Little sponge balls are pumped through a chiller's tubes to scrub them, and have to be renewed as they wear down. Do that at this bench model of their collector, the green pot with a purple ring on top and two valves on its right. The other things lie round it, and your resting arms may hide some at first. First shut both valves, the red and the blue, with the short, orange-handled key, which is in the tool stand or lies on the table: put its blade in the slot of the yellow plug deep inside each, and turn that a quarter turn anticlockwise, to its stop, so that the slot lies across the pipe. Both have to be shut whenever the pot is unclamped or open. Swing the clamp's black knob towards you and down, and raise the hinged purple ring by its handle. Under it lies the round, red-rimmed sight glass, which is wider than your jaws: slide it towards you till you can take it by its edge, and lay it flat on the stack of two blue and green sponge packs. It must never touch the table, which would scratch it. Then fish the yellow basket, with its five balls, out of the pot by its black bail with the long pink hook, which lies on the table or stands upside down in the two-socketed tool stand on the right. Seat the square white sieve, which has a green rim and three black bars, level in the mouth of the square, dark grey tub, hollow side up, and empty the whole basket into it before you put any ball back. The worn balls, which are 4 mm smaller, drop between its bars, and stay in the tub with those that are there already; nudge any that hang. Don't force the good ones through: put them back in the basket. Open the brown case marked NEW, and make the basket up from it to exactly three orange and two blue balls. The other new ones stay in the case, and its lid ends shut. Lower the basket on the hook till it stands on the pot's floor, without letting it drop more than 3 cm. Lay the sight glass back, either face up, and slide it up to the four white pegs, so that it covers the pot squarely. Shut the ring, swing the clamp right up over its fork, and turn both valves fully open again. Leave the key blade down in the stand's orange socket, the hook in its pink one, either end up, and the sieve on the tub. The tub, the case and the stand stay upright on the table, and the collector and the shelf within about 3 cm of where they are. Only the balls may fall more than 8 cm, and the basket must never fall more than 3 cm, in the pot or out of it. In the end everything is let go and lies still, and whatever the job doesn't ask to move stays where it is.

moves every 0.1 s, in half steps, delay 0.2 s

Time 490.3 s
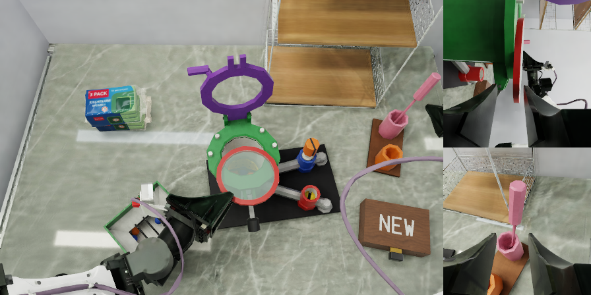C565 R610671356473514595595517525039 L493672304553508584505400506031

L491498479496502498500
L493494478
L493492478498504496500
L493494478
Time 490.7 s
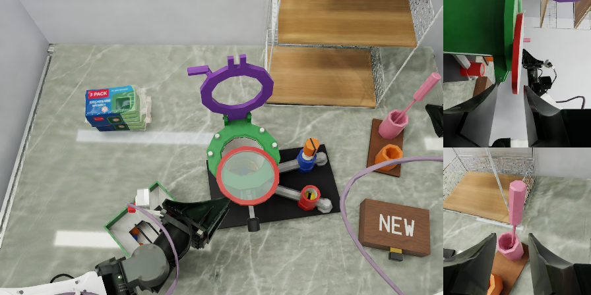C565 R610671356473514595595517525039 L492671301553510584506401508031

L495496484
L497498488
L499498492
L500496494
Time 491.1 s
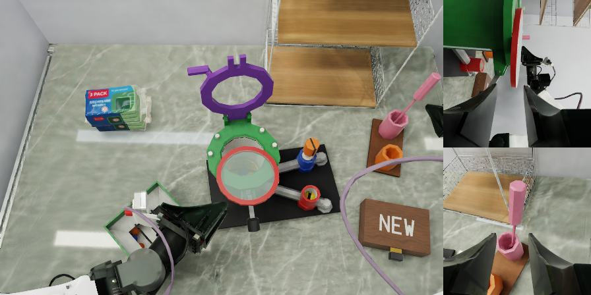C565 R610671356473514595595517525039 L491671299554511583506401509031

L500494494
L500492494
L500492496
L500492498
